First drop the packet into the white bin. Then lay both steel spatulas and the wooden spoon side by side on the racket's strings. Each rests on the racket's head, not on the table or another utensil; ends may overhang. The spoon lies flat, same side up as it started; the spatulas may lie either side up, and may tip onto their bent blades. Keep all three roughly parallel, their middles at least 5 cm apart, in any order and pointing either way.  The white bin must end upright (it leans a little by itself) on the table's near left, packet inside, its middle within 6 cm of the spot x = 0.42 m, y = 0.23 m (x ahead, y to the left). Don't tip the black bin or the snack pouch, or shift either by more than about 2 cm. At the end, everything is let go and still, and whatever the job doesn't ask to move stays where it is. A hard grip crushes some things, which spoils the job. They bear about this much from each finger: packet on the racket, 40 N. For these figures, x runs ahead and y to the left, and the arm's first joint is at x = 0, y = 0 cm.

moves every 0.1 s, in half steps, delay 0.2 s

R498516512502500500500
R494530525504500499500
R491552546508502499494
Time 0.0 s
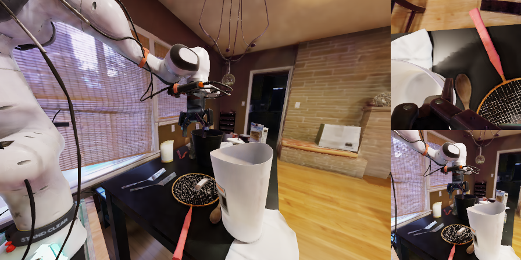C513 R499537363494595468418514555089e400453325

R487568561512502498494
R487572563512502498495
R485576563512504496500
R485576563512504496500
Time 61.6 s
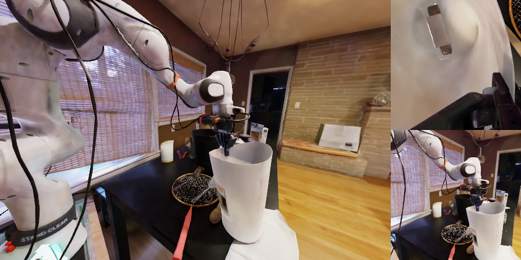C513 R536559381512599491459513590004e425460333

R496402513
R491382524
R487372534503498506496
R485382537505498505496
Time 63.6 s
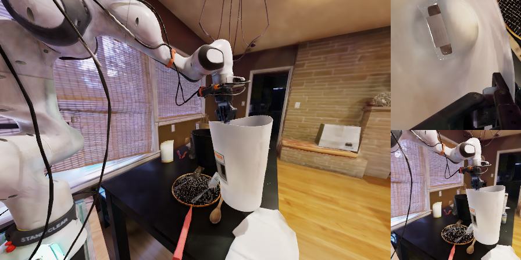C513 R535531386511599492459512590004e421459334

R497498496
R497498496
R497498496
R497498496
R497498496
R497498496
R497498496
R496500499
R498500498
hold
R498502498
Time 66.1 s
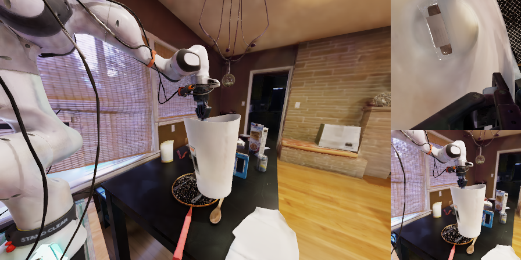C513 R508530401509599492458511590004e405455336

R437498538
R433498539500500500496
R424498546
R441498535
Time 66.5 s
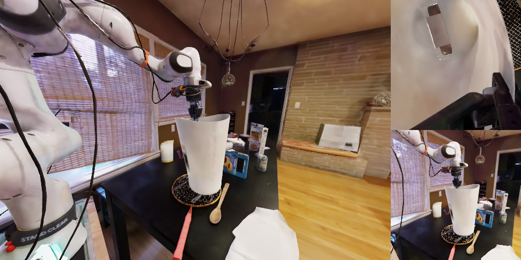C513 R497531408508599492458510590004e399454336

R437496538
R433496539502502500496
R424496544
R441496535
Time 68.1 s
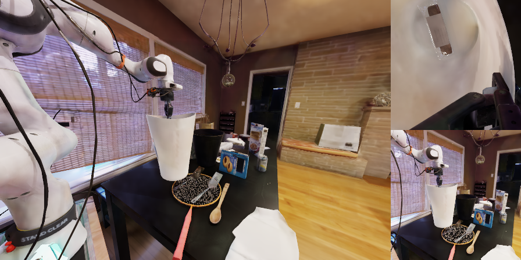C513 R457531431506600493458509590004e386454336

R437494540
R433492541503502504496
R424492548
R439490540
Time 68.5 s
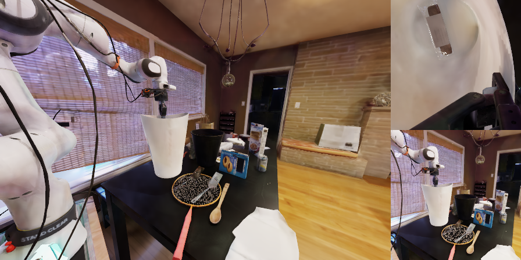C513 R449531435506600494457508590004e384454336

R436490544
R435490548
R424492556
R439490550
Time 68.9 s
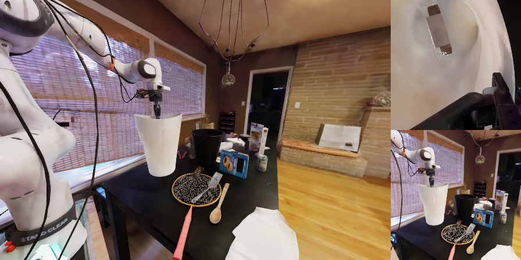C513 R438532440506600494458508590004e383454336

R439502554503500506496
R440512556503500508496
R437522562503500510496
R439544564503500508496
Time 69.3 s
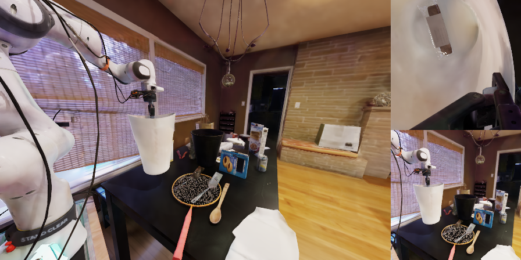C513 R428534445506600493458509590004e383454337

R447560563505500507496
R464560554505498505496
R476570544
R485568537
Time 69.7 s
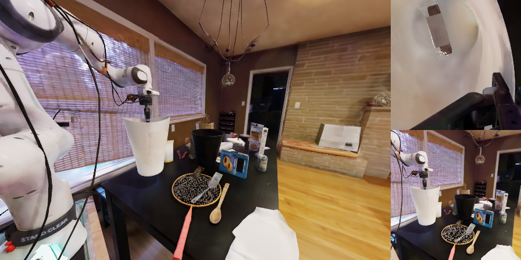C513 R420541450504600494458507591004e386454339

R489564532
R490552530
R490544528
R492534528
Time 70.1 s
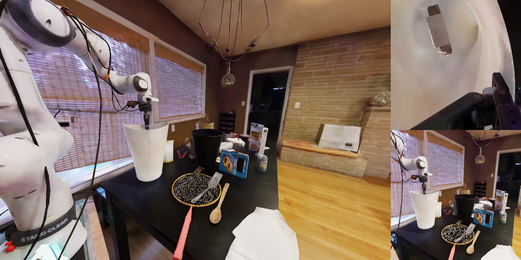C513 R418551451503600494458507590004e391455341

R492528528
R494524525
R494516525
R495514523
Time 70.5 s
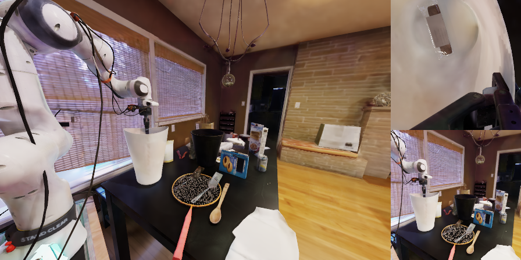C513 R417556452503600494458507590004e393455342

R495514523
R495518523
R495516523
R495512523
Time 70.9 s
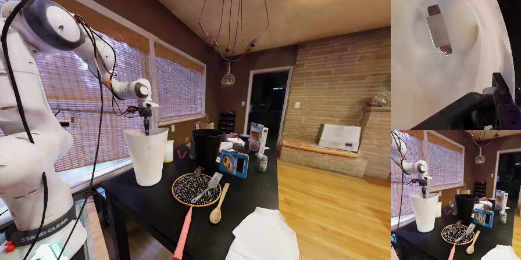C513 R417558452503600494458507590004e394455343

R495506523
R496502525504500499540
R496500525504500499540
R495500521502500500540
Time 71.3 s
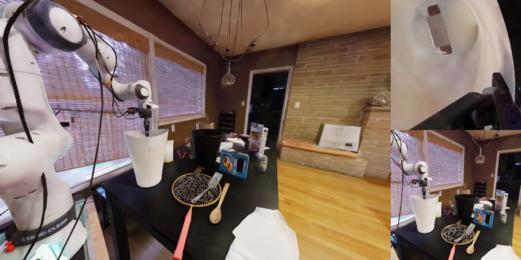C513 R417559452503600494458507591010e395455344

R495500517502500502534
R496502513501500504524
R499504506501500504515
R500504502500500502506
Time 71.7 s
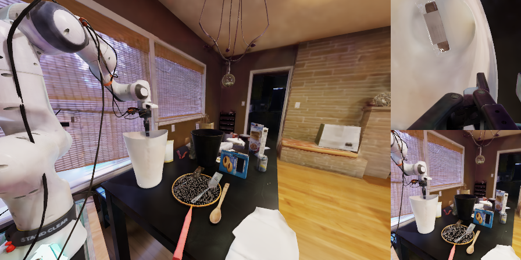C513 R417559454504600495458506591042e396455344

hold
hold
R504498497
R504496497
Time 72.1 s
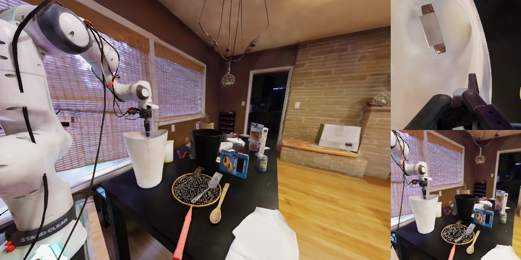C513 R416559455502600495458505591049e397456345

R504496497
R502498498
R501498496
R501498496
R501498496
R501498496
R501498496
R501498496
R501500496
R501500496
R501502496
R501504496
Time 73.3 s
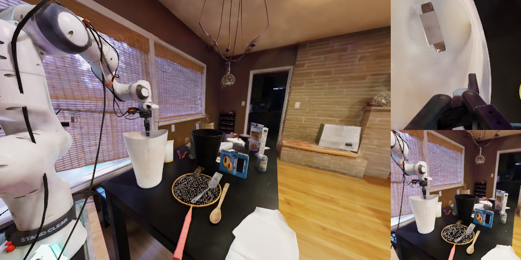C513 R417559455503600496458505591049e397456345

R501504496
R501504496
hold
hold
hold
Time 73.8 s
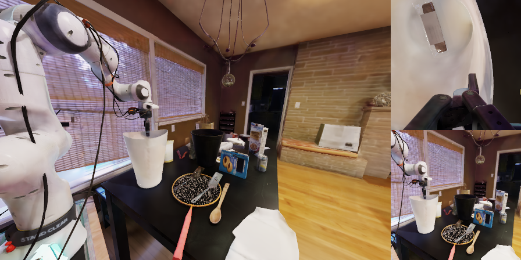C513 R417559455503600495458506591049e396455344

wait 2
R498478502
R498456502
R499416504
R497378505
R523366490499494504500
R551370474499490504500
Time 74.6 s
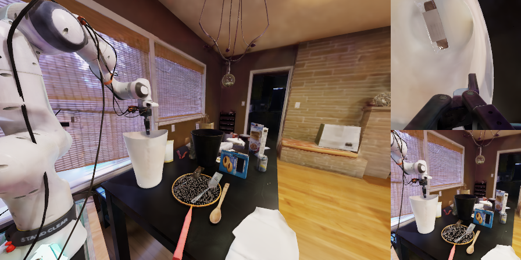C513 R417552455504600496459506591049e394455343

R573410461499488506500
R582450453499486506500
R582480451499486506500
R553496466497488507500
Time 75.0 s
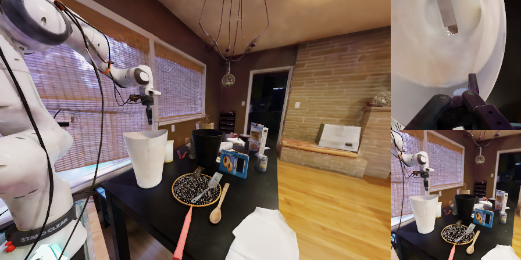C513 R429536450505600496455506589049e389454339

R551504462497490507500
R553506460499488506500
R566506454499488506500
R551504462499490504500
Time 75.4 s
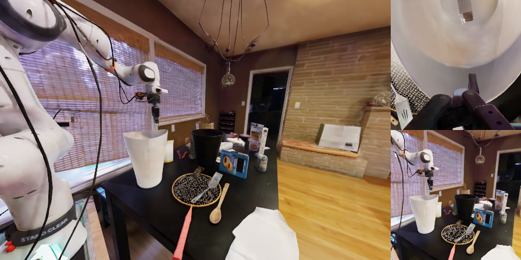C513 R439535444504600496451506587049e388454337

R555504463501490504500
R557506463501488504500
R569506459501488504500
R552506470501490504500
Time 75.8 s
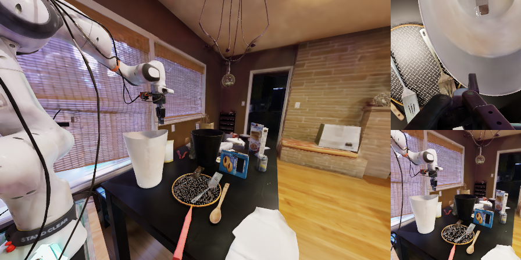C513 R449535438504600496447506585049e388454336

R558510469503490504500
R560514469503488504500
R571516463503486504500
R556514471500488502500
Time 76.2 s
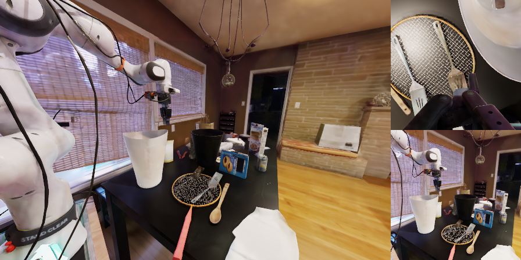C513 R457535433503600496445505583049e389454336

R561522473500488502500
R563530474500488502500
R574538468500486502500
R561536477500488502500
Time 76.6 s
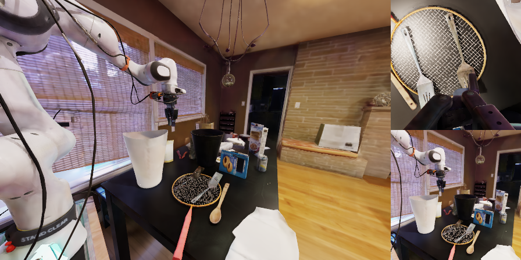C513 R466536427503600497441504581049e391454335

R565544478500486502500
R565552478500484502500
R573562475498482502500
R558552481498484502500
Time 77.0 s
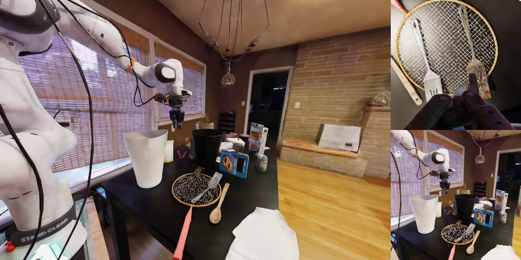C513 R475540422503600498438504578049e394454335

R558560483498484502500
R558566485500482502500
R566576480500480502500
R552564486498484502500
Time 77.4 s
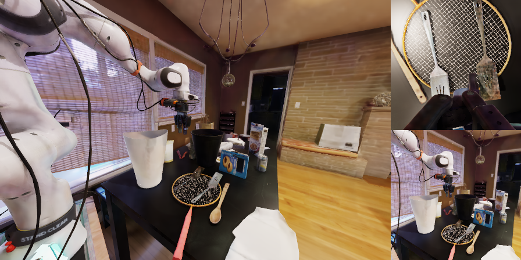C513 R483546418503600498433503574049e398454336

R552570486499486504500
R553576488498484502500
R558584485500482502500
R545572489498484502500
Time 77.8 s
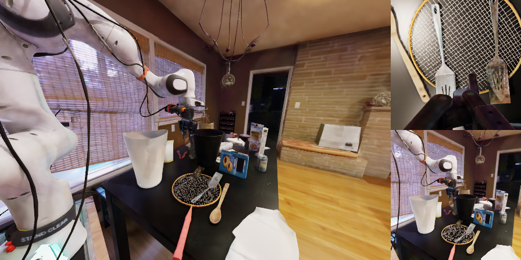C513 R491554414502600498429503570049e404455337

R547576487499484504500
R550578486500484502500
R558586483500482502500
R547572489500486502500
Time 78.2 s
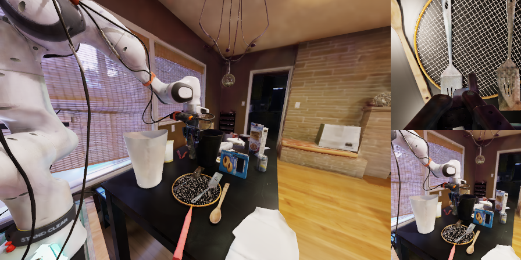C513 R498564410502600499424502565049e411456338

R549576489498486502500
R551580488500484502500
R558586485500482502500
R547572491501484504500
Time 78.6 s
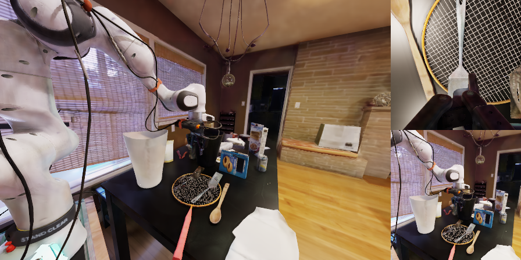C513 R504571406502600499421502562049e417458338

R551576490501484504500
R555578492501484504500
R563584490500482502500
R552572496500486502500
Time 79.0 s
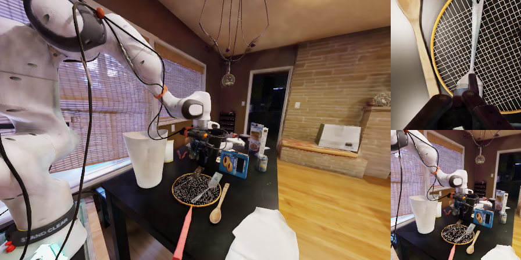C513 R510580402501600499418502557049e424460338

R556578496500484502500
R558582495501484504500
R566588492501482504500
R554576496501486504500
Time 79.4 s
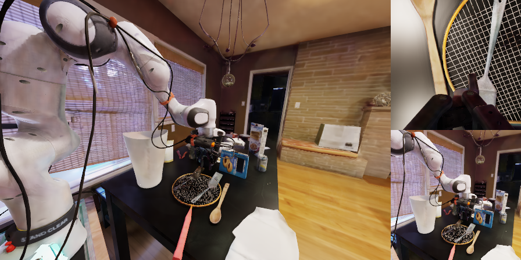C513 R516588399501600499415502552049e431464339

R556582496500486502495
R558586495500484502495
R562592493500482502500
R552578496500486502500
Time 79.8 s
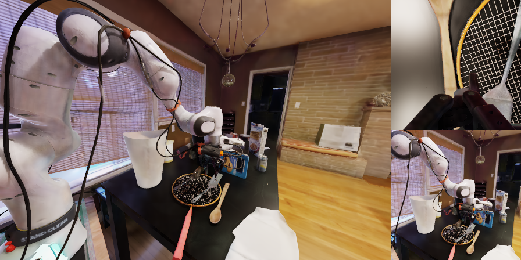C513 R523597395501600500412501547043e439469339

R550578496500490502500
R546574499500494502500
R543570502500494502500
R539568502
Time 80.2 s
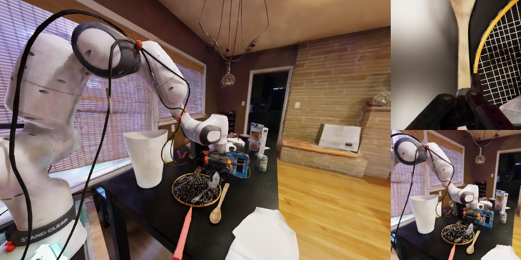C513 R530606392501600500410501544043e446474339

R535562503
R529554504e537542515
R525548506e531538516
R521544507
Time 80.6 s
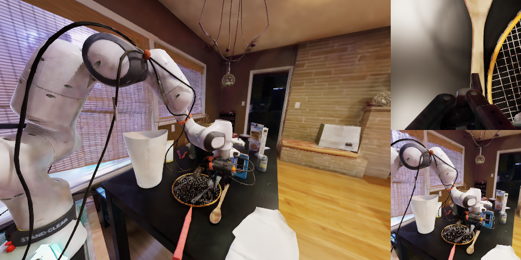C513 R533611390500600500410500543043e449478339

R516544512
R514544514
R514546512
R514542512
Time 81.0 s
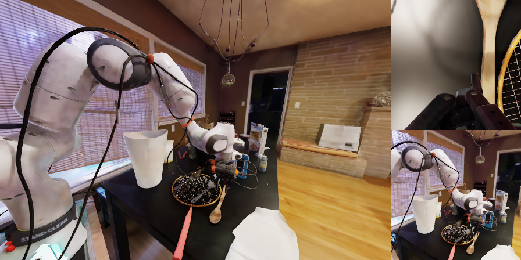C513 R535613389501600500410501543043e451480339

R512538512
R510534515
R506530515
R506530515
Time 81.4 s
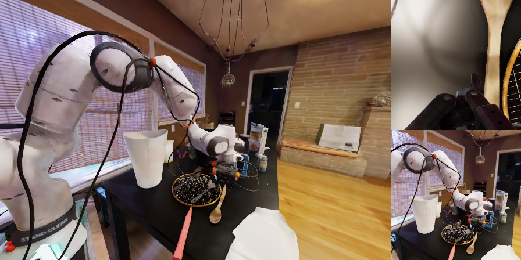C513 R536615389500600500410500543043e452481339

R504530514
R504530514
R504528514
R503520510
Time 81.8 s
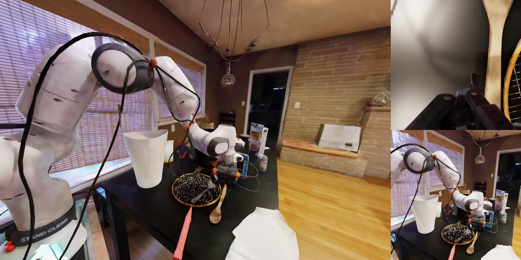C513 R536616390500600500409500542043e453482340

R505510505
R504500499
R502494498
R499492496
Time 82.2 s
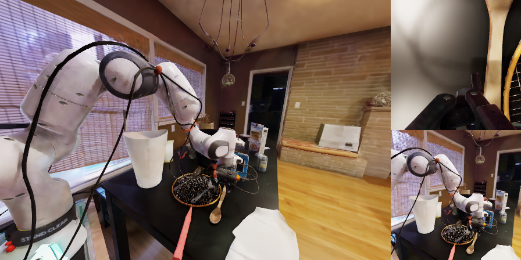C513 R537619391500600500409500542043e455484341

R497494496
R495496497
R495496495
R495496495
R495496495
R495496497
R495496497
R495496497
R493496497
R493496497
R493498497
R493498497
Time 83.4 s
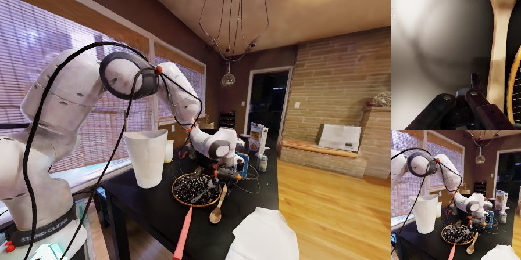C513 R538618391500600500409500541043e455484341

R495500497
R498500498
hold
hold
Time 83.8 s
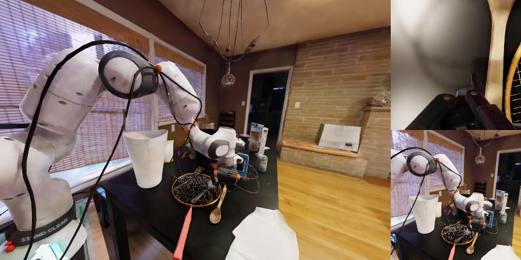C513 R537618391500600500409500541043e454484340

hold
R494504489
R488510476
R480516461500500500490
R476520451502500500490
R478524451502498498487
R479528455501498496495
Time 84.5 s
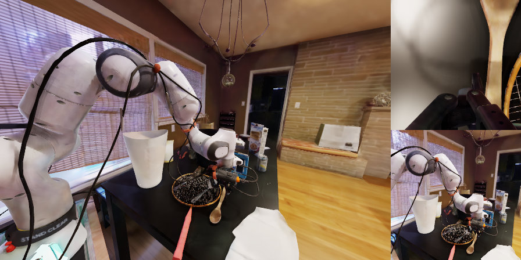C513 R534621385498600499409499542033e454483339

R488534472
R494538487503496495500
R500536498503496495500
R507536505
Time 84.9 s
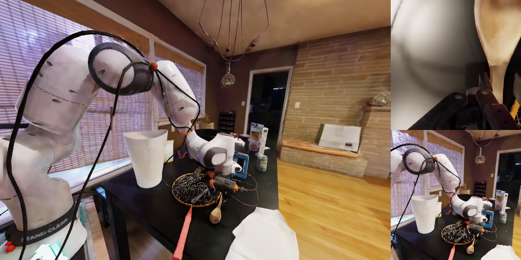C513 R531625379498600498409499542028e454482337

R511530506
R513526508
R516522510504498497472
R516520510504498497472
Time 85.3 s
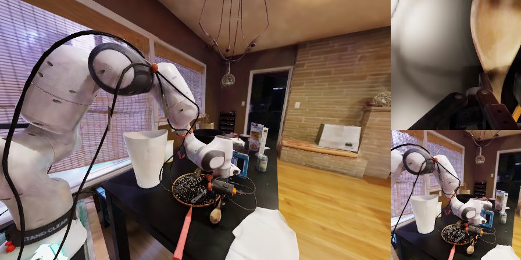C513 R530627379498600498409499542027e454483337

R516518510504498497474
R514518510504498497480
R511518508502500498480
R509518507502500500480
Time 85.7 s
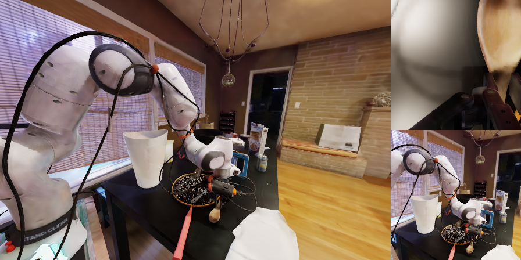C513 R531627379500600499409500541020e455483337

R507518507
R505518505
R505518505
R505518505
R505500505
R505480505
R503446506
R503412504
R499378504
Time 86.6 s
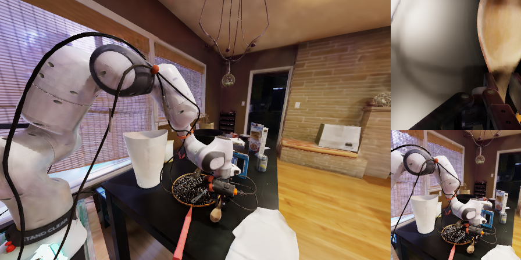C513 R532626380501600500409501541020e454482337

R492354499
R486358498
R479372495
R475410494
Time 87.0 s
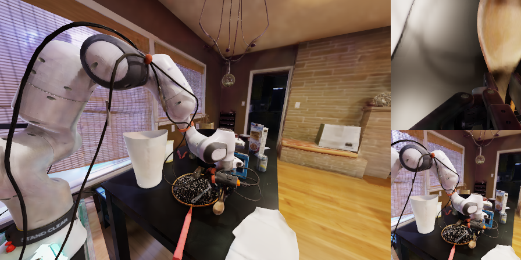C513 R535611381502600500409502541020e449477336

R473444494
R471470494
R471482494501500506490
R471482494501502506490
